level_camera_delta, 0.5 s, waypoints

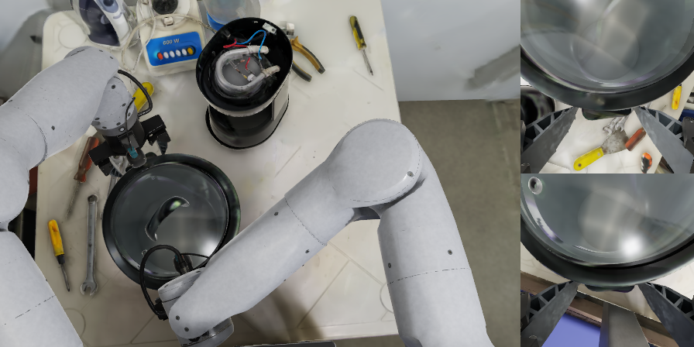R -112 989 80, -9 98 19, 91 0 41, 81. L -231 993 321, 11 97 -19, -85 0 -52, 83. Camera 1150, 0 96 29, 100 0 0

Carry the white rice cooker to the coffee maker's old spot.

R499500500500501499446 L498500499501500499441
